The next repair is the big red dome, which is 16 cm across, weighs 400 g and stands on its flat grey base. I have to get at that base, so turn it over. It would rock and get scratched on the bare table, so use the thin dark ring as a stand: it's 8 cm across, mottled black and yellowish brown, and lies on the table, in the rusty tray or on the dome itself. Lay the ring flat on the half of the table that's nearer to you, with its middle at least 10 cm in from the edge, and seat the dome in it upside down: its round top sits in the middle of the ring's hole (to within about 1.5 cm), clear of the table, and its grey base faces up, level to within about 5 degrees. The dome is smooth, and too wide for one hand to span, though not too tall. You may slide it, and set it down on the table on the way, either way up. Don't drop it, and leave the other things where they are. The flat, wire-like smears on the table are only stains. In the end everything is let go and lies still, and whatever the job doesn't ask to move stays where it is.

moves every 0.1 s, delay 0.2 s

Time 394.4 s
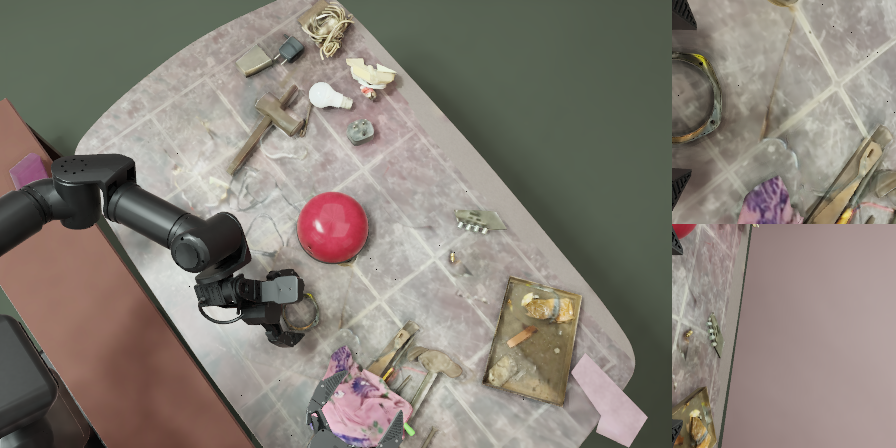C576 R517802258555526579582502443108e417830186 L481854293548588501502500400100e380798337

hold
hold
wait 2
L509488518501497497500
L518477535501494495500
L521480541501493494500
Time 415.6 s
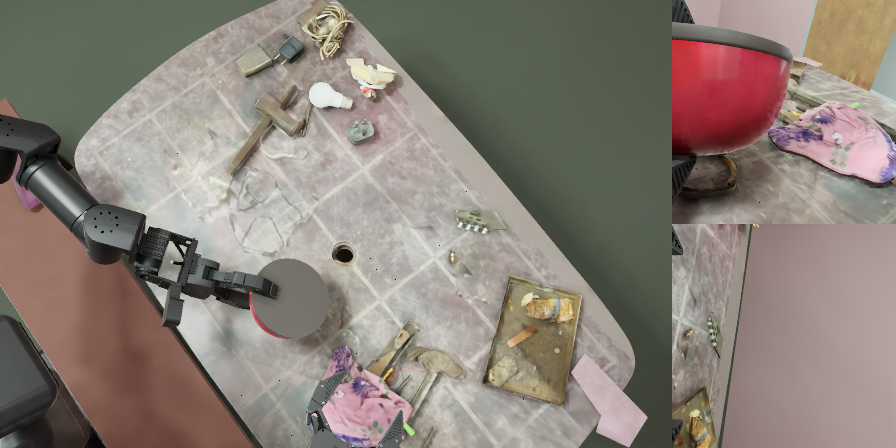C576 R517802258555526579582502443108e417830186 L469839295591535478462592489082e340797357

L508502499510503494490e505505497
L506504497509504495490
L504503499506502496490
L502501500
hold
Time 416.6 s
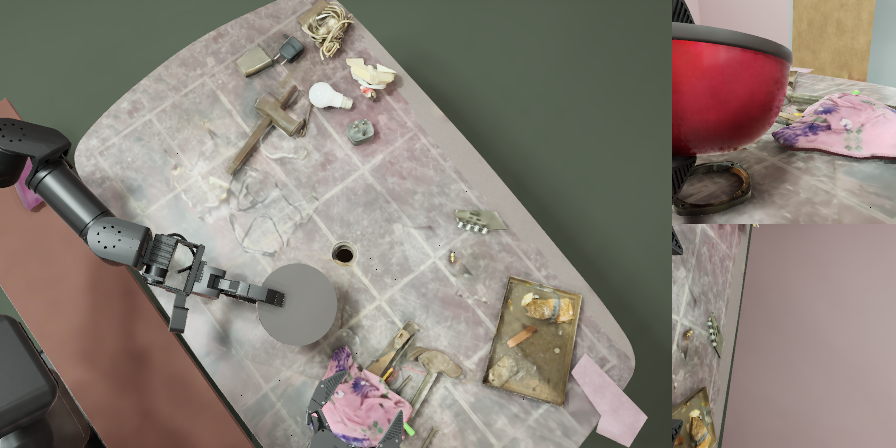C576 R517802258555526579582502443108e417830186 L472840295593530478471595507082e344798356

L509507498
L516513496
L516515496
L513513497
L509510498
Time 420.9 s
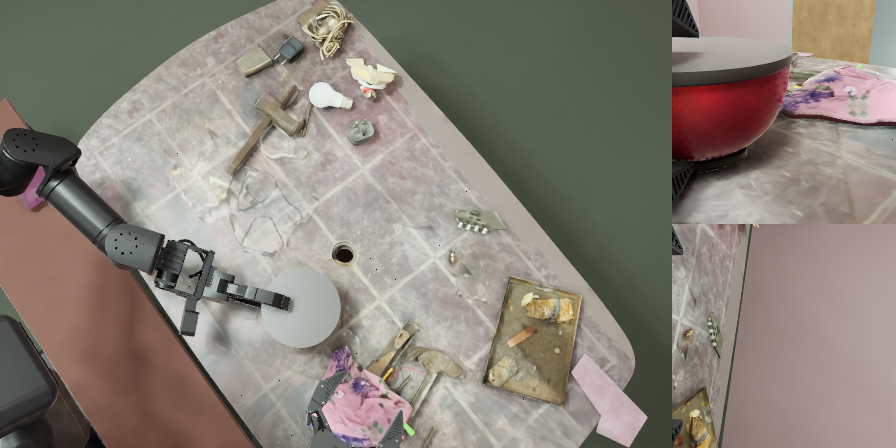C576 R517802258555526579582502443108e417830186 L473851294592531478470595507089e344801354

L476481506500500499510
L468469507500500498510
L465462507500500498517
L465461507500500498513
L482472504500501497508
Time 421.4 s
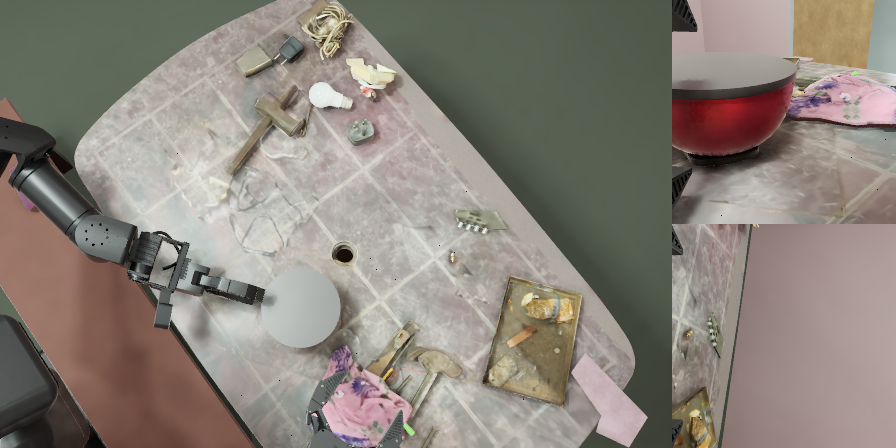C576 R517802258555526579582502443108e417830186 L459844298592532478469595507099e334797357

L498486501
L504491500
L504492502
L504492502
L504492502
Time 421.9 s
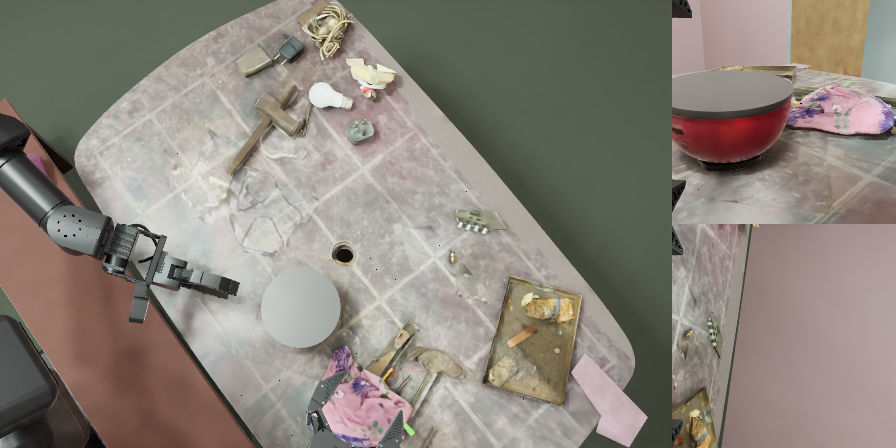C576 R517802258555526579582502443108e417830186 L453839298592531477470595507108e326792360

L503495501
L501497500
L501498500
hold
hold
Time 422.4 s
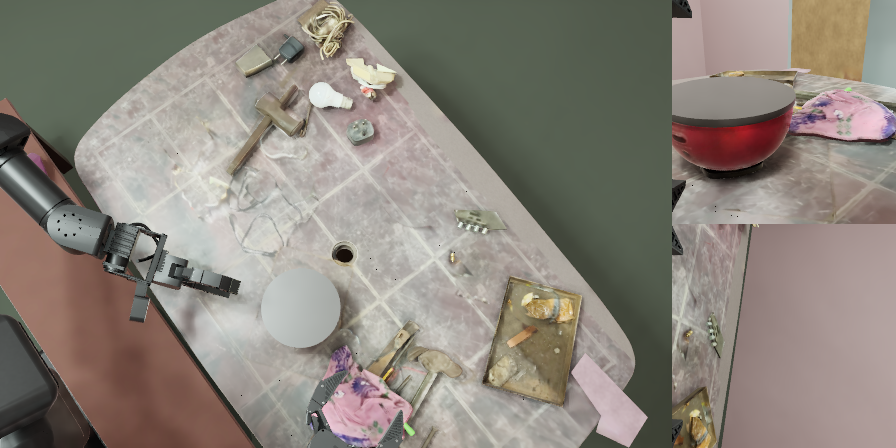C576 R517802258555526579582502443108e417830186 L454837299593530478471595507108e326792360

hold
hold
hold
hold
hold
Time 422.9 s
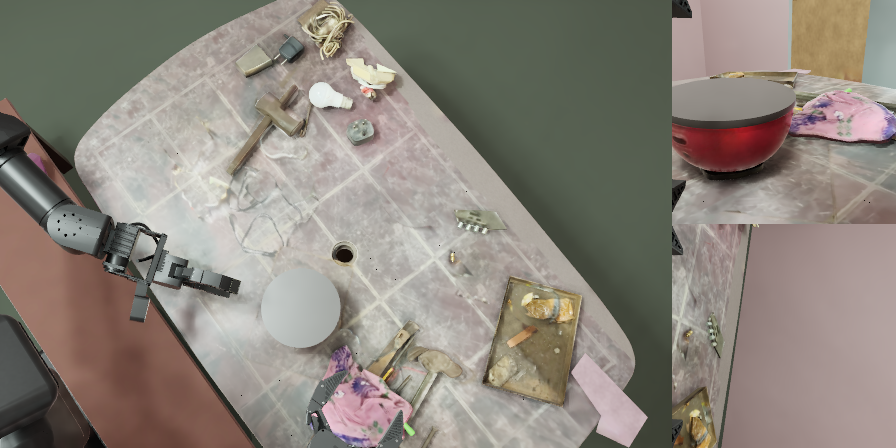C576 R517802258555526579582502443108e417830186 L454837299593530478471595507108e326792360

hold
hold
hold
hold
hold
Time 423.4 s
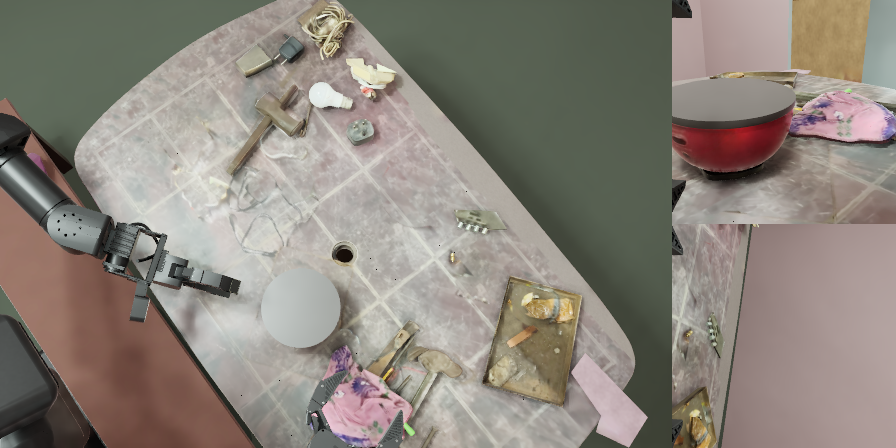C576 R517802258555526579582502443108e417830186 L454837299593530478471595507108e326792360

done
